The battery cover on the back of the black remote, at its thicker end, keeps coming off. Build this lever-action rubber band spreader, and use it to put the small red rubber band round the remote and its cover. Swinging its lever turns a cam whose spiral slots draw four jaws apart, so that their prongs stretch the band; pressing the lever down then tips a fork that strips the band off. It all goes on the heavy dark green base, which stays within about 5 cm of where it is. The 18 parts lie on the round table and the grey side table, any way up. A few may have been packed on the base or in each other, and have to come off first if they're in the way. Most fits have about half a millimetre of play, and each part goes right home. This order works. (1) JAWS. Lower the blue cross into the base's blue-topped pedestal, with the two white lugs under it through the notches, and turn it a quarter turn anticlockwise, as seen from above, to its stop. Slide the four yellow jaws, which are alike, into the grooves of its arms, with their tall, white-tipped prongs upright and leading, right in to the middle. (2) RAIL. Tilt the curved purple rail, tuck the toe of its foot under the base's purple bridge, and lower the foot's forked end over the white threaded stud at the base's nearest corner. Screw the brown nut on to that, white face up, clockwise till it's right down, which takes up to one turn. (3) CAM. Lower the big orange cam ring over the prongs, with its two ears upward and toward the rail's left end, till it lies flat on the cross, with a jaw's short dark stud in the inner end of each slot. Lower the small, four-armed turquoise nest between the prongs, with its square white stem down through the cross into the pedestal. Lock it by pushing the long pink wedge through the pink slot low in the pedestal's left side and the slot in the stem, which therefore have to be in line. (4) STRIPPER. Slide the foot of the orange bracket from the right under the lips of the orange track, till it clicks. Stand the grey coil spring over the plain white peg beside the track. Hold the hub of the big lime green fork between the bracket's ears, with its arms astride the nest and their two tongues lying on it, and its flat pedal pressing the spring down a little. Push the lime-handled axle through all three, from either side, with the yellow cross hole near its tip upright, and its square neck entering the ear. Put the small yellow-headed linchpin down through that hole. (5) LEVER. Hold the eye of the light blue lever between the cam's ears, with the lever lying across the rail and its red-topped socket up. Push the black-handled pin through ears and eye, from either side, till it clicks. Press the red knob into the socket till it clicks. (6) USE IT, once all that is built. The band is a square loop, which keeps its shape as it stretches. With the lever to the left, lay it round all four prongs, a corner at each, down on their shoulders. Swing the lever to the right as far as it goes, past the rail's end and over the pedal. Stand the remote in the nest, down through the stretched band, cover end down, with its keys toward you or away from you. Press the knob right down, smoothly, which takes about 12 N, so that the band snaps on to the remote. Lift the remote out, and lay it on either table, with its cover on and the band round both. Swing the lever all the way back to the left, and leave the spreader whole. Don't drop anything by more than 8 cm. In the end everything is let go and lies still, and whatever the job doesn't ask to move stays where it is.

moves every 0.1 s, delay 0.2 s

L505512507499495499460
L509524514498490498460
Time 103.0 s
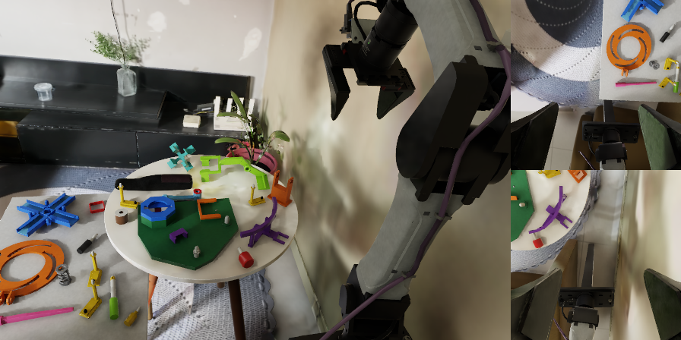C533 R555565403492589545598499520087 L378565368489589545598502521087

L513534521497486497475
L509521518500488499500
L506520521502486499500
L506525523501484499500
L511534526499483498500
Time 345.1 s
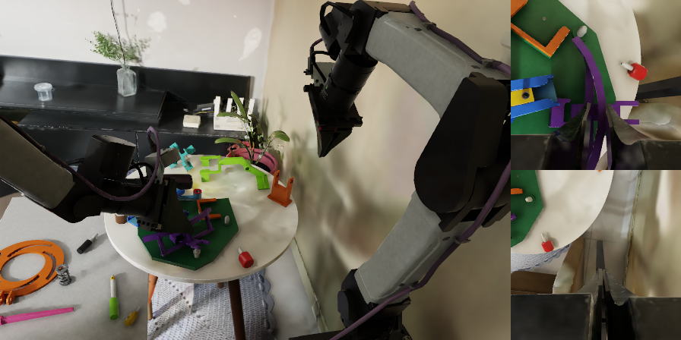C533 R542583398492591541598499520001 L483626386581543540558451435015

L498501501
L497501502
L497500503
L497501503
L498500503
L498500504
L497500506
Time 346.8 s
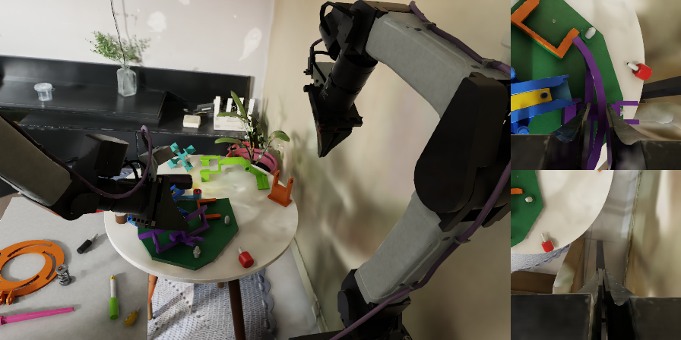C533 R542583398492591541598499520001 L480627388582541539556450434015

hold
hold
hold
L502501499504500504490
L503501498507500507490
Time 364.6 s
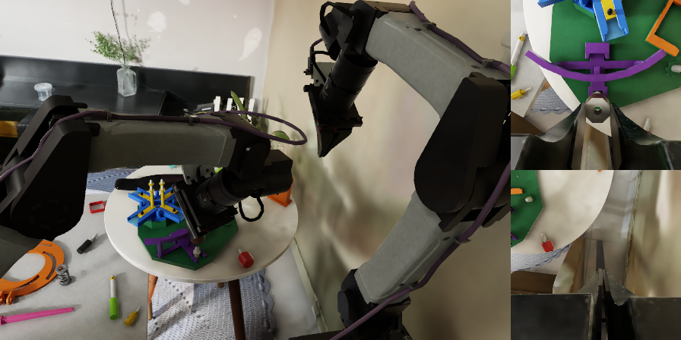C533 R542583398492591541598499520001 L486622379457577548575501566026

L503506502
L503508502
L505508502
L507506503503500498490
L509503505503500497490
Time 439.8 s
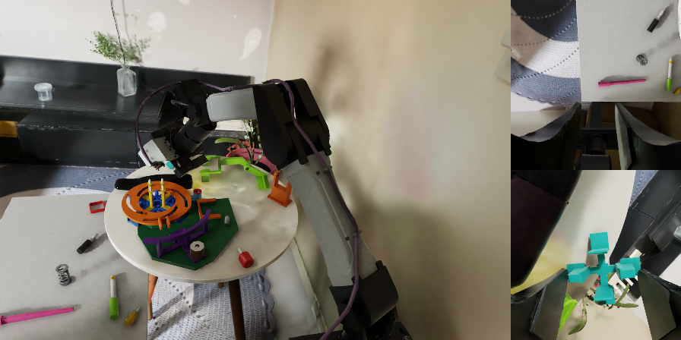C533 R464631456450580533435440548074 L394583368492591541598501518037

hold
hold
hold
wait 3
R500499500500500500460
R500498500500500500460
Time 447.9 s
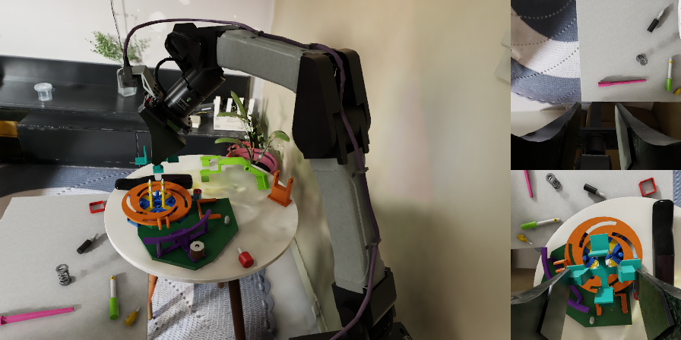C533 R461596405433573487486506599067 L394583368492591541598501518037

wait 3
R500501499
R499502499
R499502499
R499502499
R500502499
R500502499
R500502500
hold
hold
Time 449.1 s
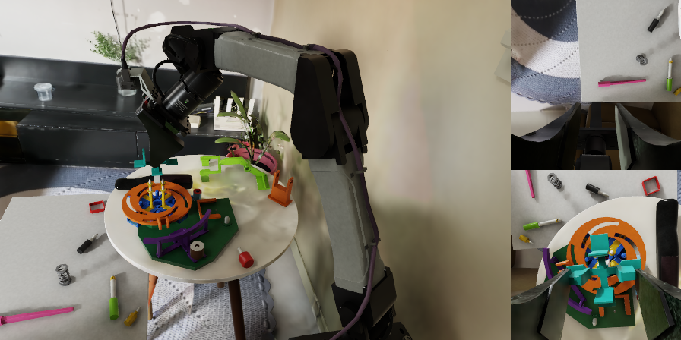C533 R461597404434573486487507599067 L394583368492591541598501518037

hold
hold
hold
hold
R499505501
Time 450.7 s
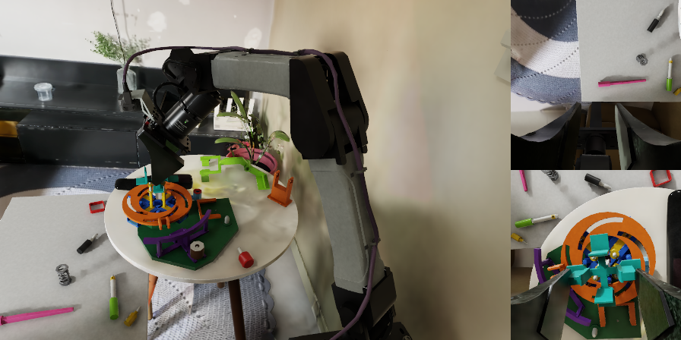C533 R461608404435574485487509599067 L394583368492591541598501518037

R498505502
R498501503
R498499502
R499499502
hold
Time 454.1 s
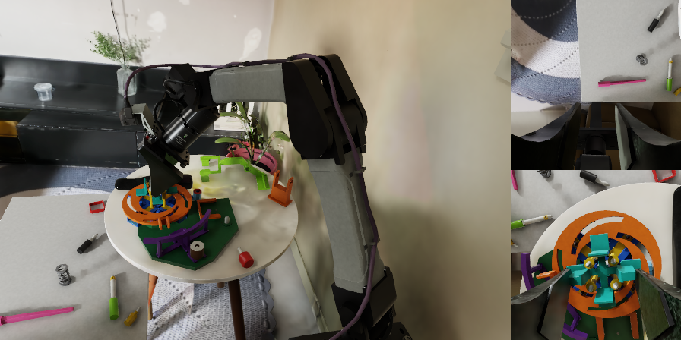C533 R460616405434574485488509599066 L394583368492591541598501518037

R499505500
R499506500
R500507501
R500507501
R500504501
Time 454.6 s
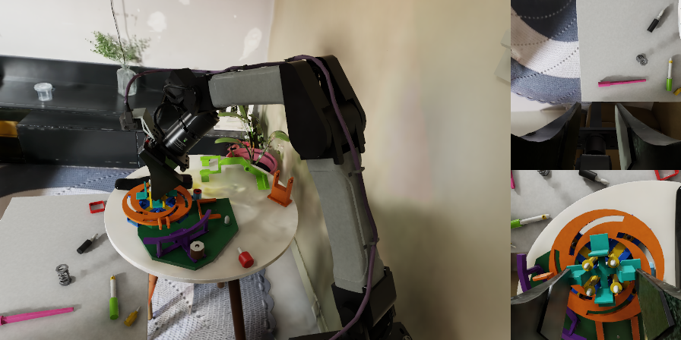C533 R460618404434574485488509599066 L394583368492591541598501518037

hold
hold
hold
R500499500500500500518
R500499500500500500518
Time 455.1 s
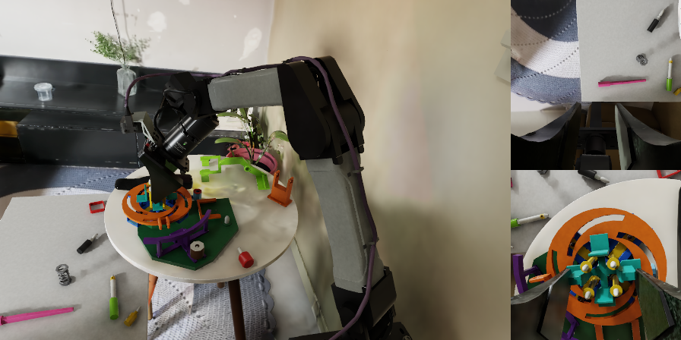C533 R460619405434574485488510599066 L394583368492591541598501518037

R500499500500500500516
hold
hold
hold
hold
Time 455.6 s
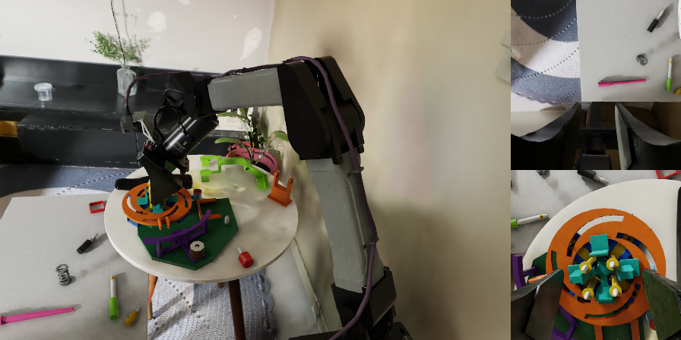C533 R460619405434573485488509599083 L394583368492591541598501518037

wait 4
R511490503 L501511496500508500500
R521479506 L501521492501515500500
R533473504499507498500 L502531488501522500500
R541466502499514497500 L503530489504526499500
R533466498500513499500 L504517498506522500500
R534468495500517497500 L505518500507524500500
R538476494498522495500 L506522499507526499500
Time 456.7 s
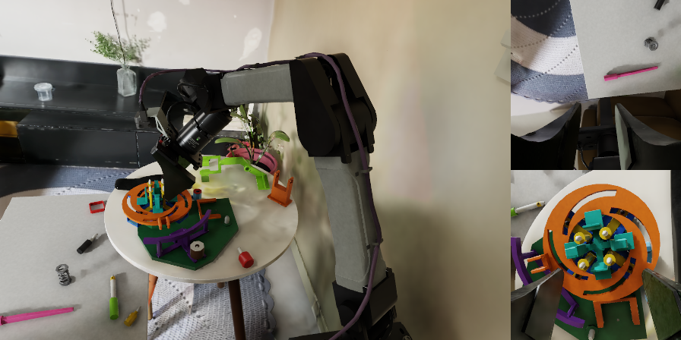C533 R468616407435575488494510599083 L393593363499593538600500503037

R546480495497527494500 L505530493506528499500
R549477498498529494500 L505531492507530499500
R547473501499530495500 L506530494508531499500
R547474500499530495500 L507529495508532499500
R548477497497531494500 L507530495508532499500
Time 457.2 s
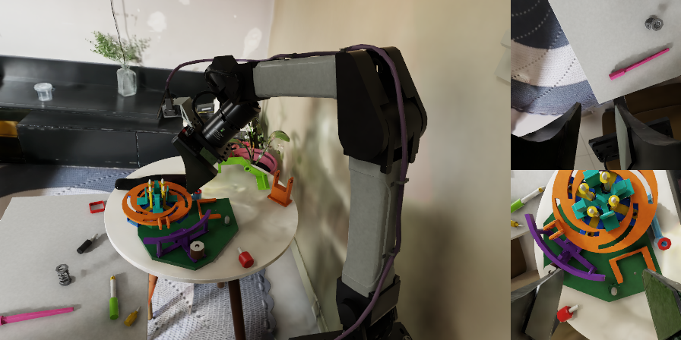C533 R481609404438578500515512598083 L394603359509592537598499479037

R550479495496531493500 L507530494508532498500
R551480494496531493500 L508531493508532498500
R552481493496531493500 L508531493508533498500
R553482492496531493500 L509532492507533498500
R554482491496531493500 L508534491507532498500
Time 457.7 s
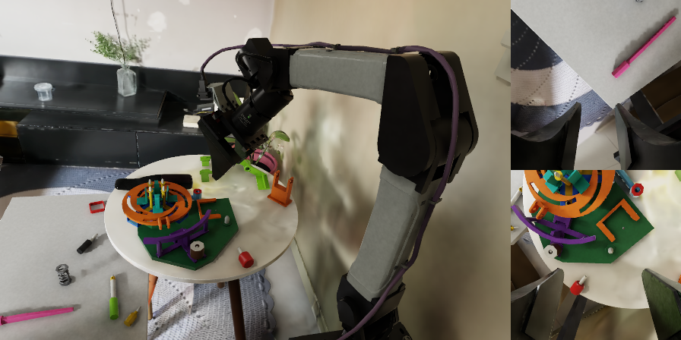C533 R497601404445581519547510588083 L394616353524591534586497449037

R554483490496531492500 L509536490506532497500
R554484489496531492500 L509536489505532497500
R553483489496531492500 L509536489505532497500
R554481489496531493500 L509536489505531497500
R550479490497529493500 L509534488505529496500
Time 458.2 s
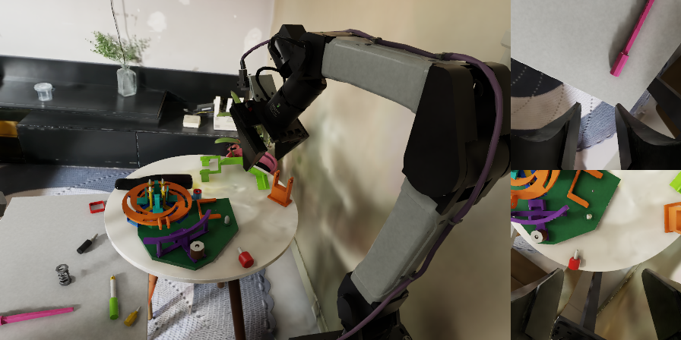C533 R516594402462586534576508565083 L394630348536590525560498420037

R545477492499527494500 L509529489505526496500
R537478492500523495500 L509524490505523496500
R527483492501517496500 L510516493504517496500
R524484493501514497500 L510510494503511496500
R521484494502513497500 L510505495502506496500
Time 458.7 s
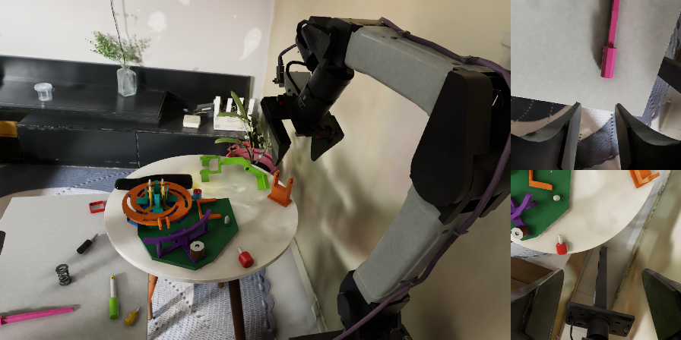C533 R531590400478590537591505540083 L394641345543589515534500406037

R522483495502513497500 L511504494501503496500
R520483495503512498500 L511504493500502495500
R518483495503511498500 L511504492499502495500
R517484495503511498500 L510502494499501495500
R517484495503510498500 L507501496499501497500
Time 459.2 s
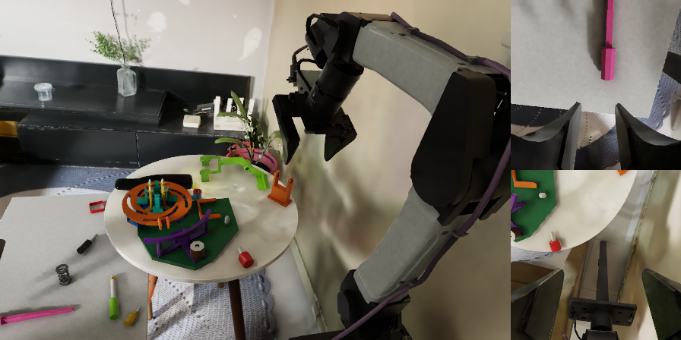C533 R536588399485591538595503530083 L395642345544589515527502404037

R517484495503510498500 L505500496
R515485495503509498500 L504500496
R511486496503507498500 L503500496
R509487496503506499500 L502500496
R508488496504505499500 L502500497
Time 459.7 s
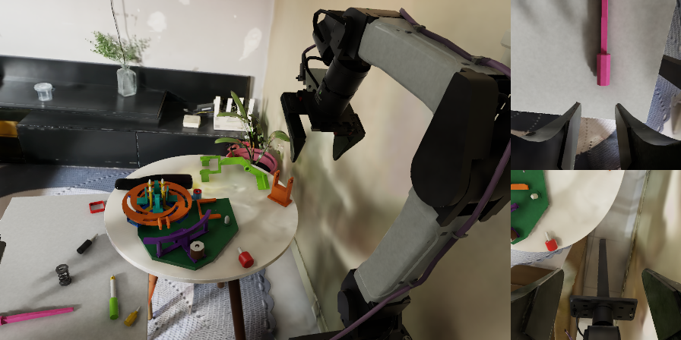C533 R539587399488592538597502525083 L396643344546587515527503404037

R508488496504505499500 L502500497
R508489497504505499500 L501500498
R507490497503505499500
R505494499502503499500
R502498499
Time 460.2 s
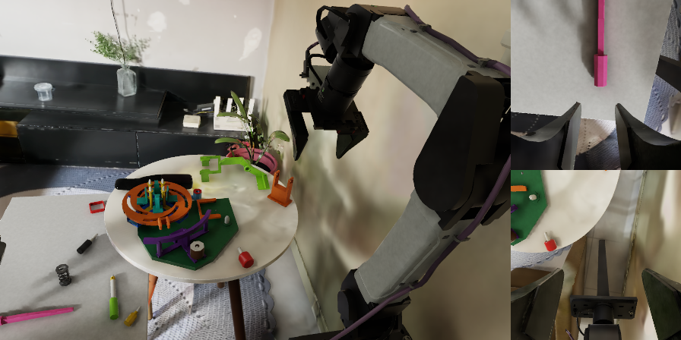C533 R540585398490591540597501522083 L397643344547587514527501404037

hold
hold
hold
hold
L503505501
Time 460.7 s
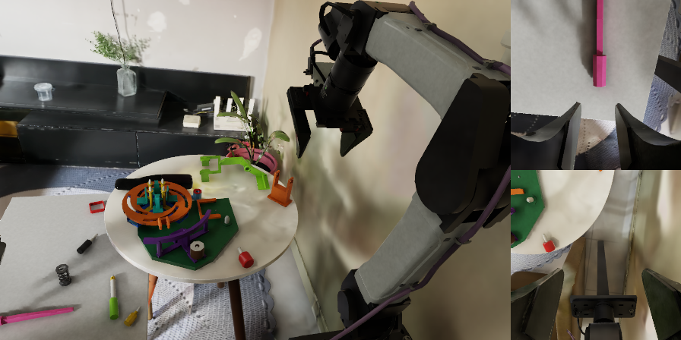C533 R541583398492591542598500519083 L397643343547587514527501404037

L507511502
L508515503
L507515508
L502512512504499501500
L499508513505499501500
L499507513505498501500
L501507513505499501500
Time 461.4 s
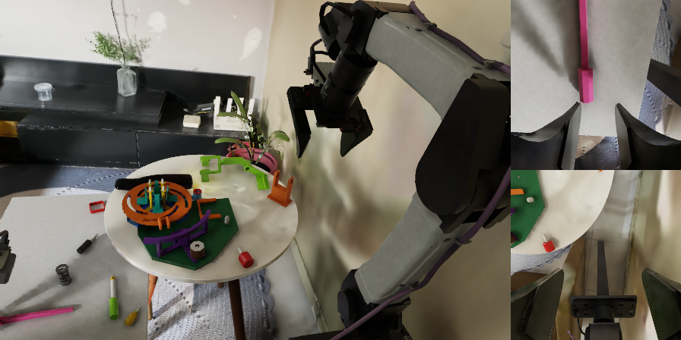C533 R541583398492591542598500519083 L401647341548587510525497403037

L503508512504499501500
L504508512504499501500
L502506512504499501500
L500504512505498501500
L499502511505498501500
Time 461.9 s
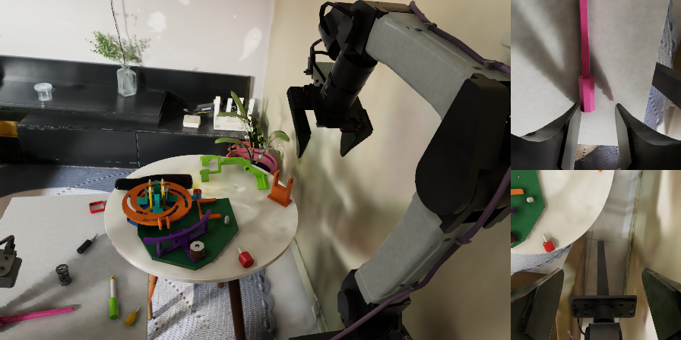C533 R541583398492591542598500519083 L402650341548587510525497403037

L499502511505499501500
L499502511505500501500
L499502510505500501500
L498502510504500501500
L498502509504500501500
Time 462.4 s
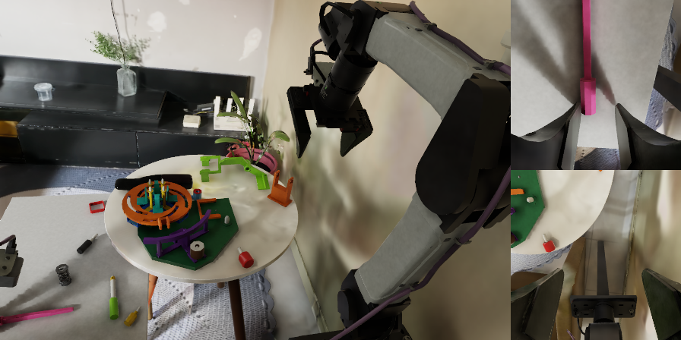C533 R541583398492591542598500519083 L402650342548587511527497404037

L498502508503500501500
L498502507503500502500
L498502506503500502500
L498502506503500502500
L498502506503501502500
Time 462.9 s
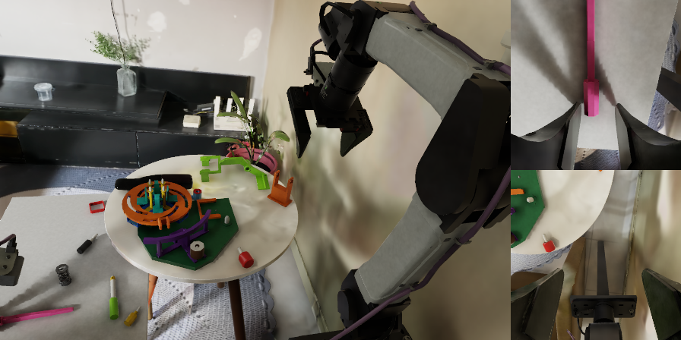C533 R541583398492591542598500519083 L402650343549586512527498404037

L498502506503501502500
L498502506503501502500
L498502506503501502500
L498502506503501502500
L498502506503501502500
L498502506503501502500
L498502506503501502500
L498502506503501502500
L498502506503501502500
L498502506503501502500
L498502506503501502500
L498502506503501502500
L498502506503500502500
L497502506503500502500
L497502505503500502500
L497502505503501502500
L497502505503501502500
L498502505503501502463
L497502505502500502463
L498502503501501501480
L497499502501501501486
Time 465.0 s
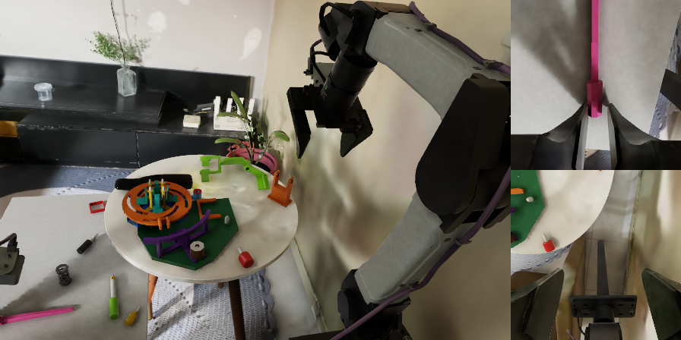C533 R542584398492591541598500519083 L402651344549586514527500404018

L498499502501501501486
L498499502501501501486
L498499502
L498499502
L498499502
L497499502
L497499502
L498499502
L498499502
L497499502
L498499502
L498499502
L498499502
L498499502
L497499502
L499483502
L500467502500500500490
L501452515
L502443529
L505444538498501499490
L508448539497500498490
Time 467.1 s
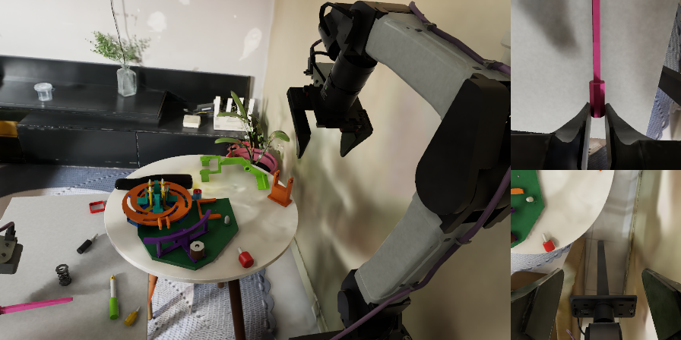C533 R542584398492591541598500519083 L402643347548587515526503404015

L509464537495499497490
L509478536494498497490
L508487534495498498490
L507491537497498498490
L505491542
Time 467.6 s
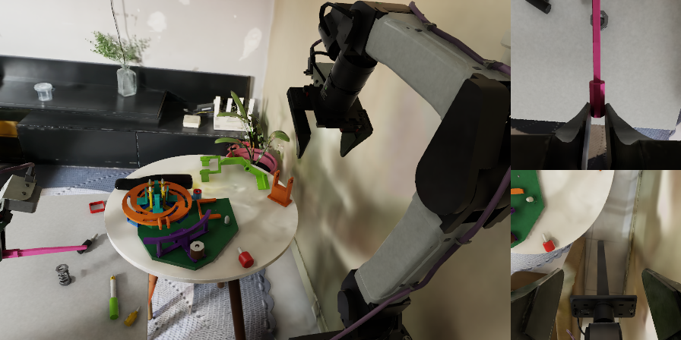C533 R542584398492591541598500519083 L405630365548587514523503403015

L504493544
L504497545501499499490
L504499543
L503500540
L502498537504500500490
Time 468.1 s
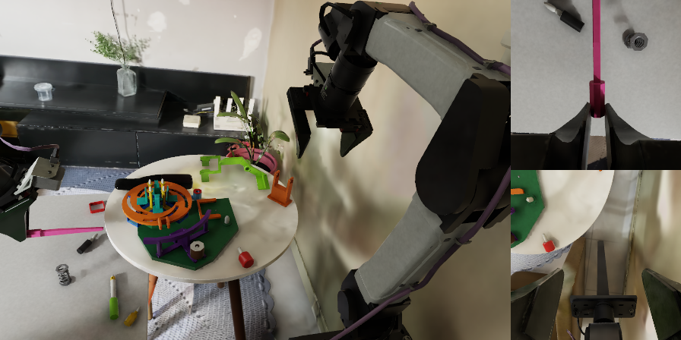C533 R541584398492591542598500519083 L407631379549587510523499403015

L501495530504500500490
L505494525504499500490
L507494521504499500490
L509494519504499500490
L508494519504499500490
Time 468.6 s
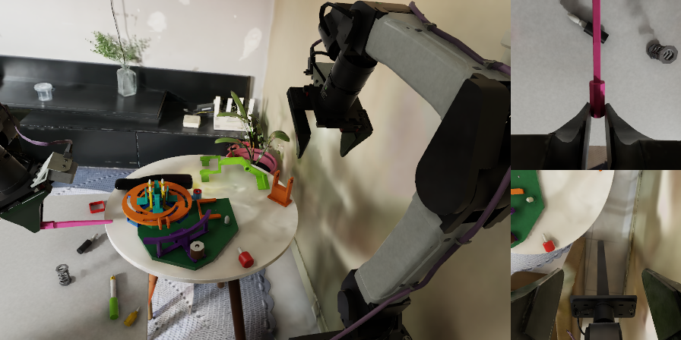C533 R541584398492591542598500519083 L409633387549587509522498402015

L506493520504499500490
L506493520504499500490
L506493520504499500490
L506493519504499501490
L503493517504499501490
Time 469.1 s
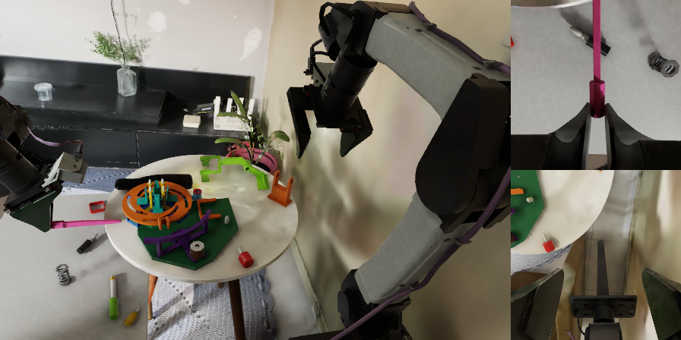C533 R541584398492591542598500519083 L413634389549587509522498402015

L500492516504499501490
L498492516504498501490
L497492515504499501490
L497492515504499501490
L498494512503499501490
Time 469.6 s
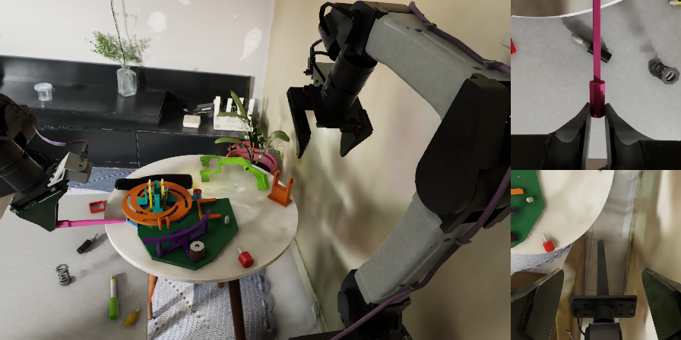C533 R541584398492591542598500519083 L414634390549586509522498402015

L498497507
L498500502
hold
hold
hold
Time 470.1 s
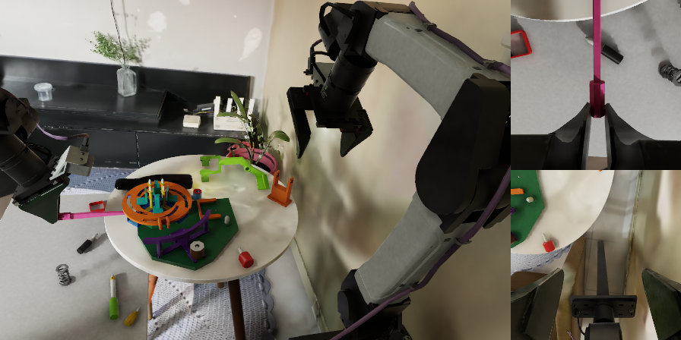C533 R541584398492591542598500519083 L414633393549586512523501403015

hold
L504500501
L507499501
L510500502
L511500502
L510501503
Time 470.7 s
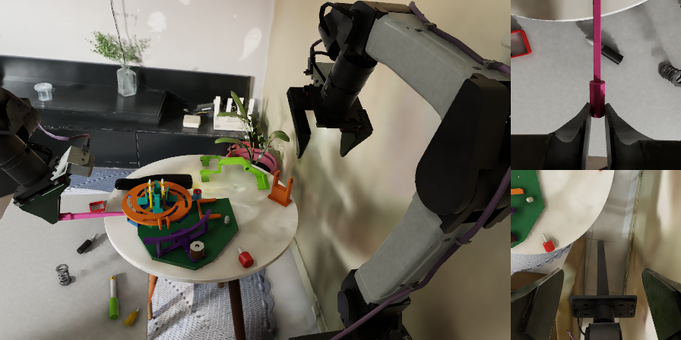C533 R541584398492591542598500519083 L415633393548587512523501403015

L509502502
L508503502
L505503501
L503503500
L502502499
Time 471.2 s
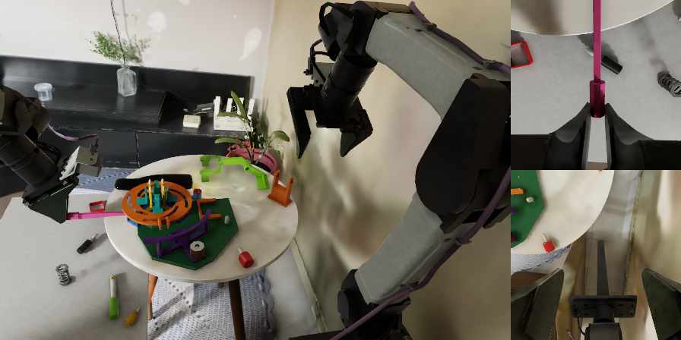C533 R541584398492591542598500519083 L418633394548587513523501403015

L502502499
L502502499
L502502499
L501502498
L500502498
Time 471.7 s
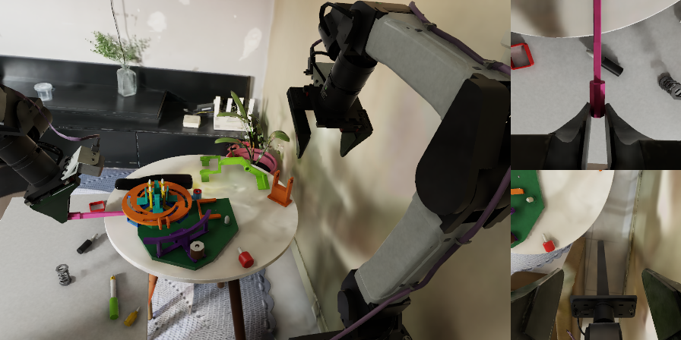C533 R541584398492591542598500519083 L419633394548587513523502403015

L500502497
L500502497
L500502497
L500502497
L500502497
L500502498
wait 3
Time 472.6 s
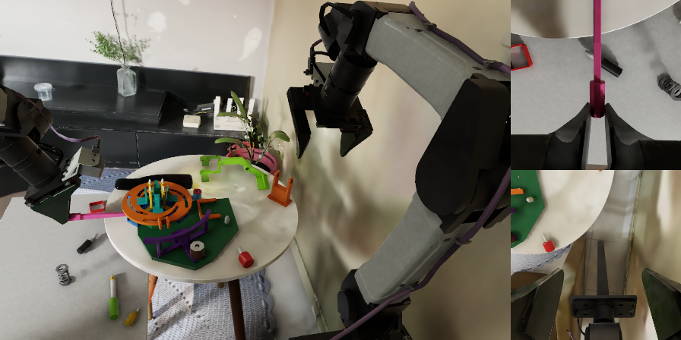C533 R541584398492591542598500519083 L419633394548587513523501403015

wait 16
L503500500501501499490
L505500501502501498490
L508500502
L511498503
L513496504
L513497504
L513497504
L515497505
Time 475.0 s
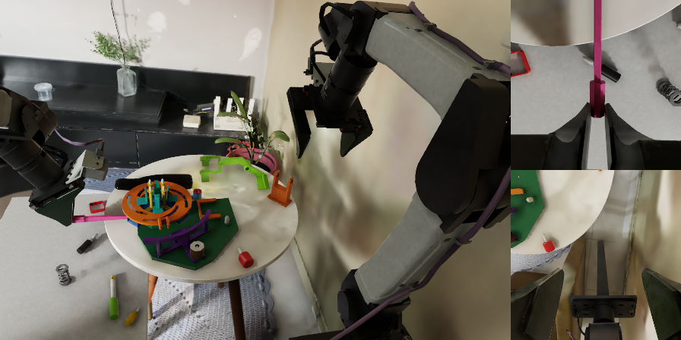C533 R541584398492591542598500519083 L421634394549587512521502402015

L519497507
L523497509
L527496510502501496490
L531495512503502495490
L535494514504502494490
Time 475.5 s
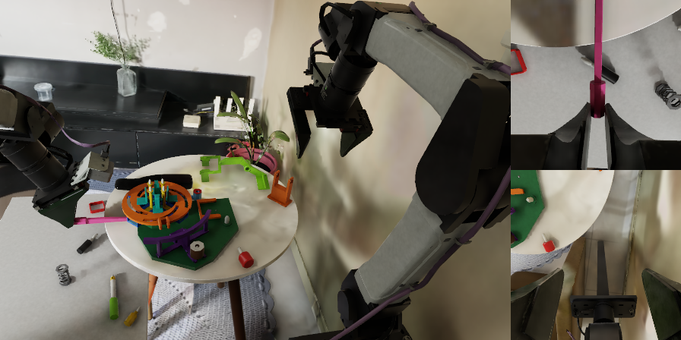C533 R541584398492591542598500519083 L422635393545589512524500403015

L539493516504503493490
L543490518505504491490
L547488520507505489490
L551485521507506488490
L555483523508506486490
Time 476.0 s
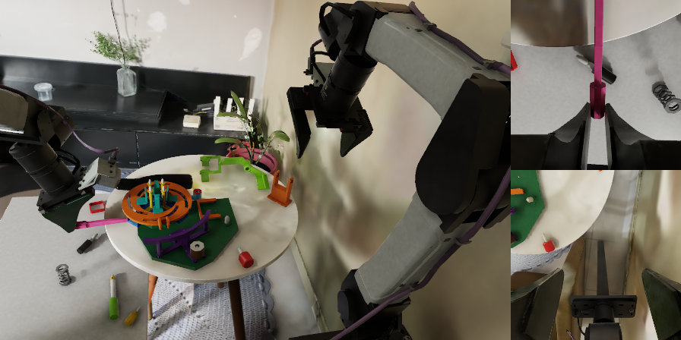C533 R541584398492591542598500519083 L422638392538592509527498404015

L554482524509507484490
L557480525510507483490
L559479527511508482490
L561478527511508481490
L564478529511508480490
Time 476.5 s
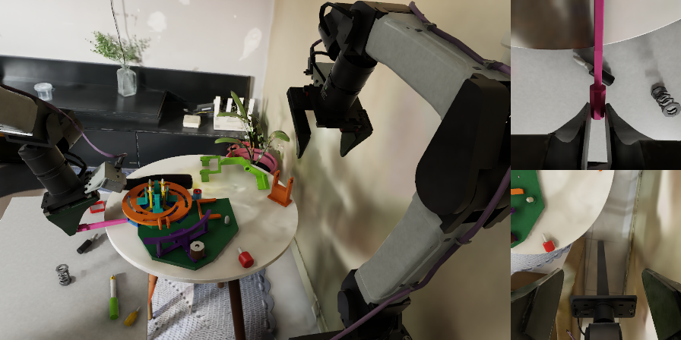C533 R541584398492591542598500519083 L422639392533594508529497404015

L563476529512509479490
L562475530513509479490
L562474530514510478490
L562473531514510478490
L562473531514510478490
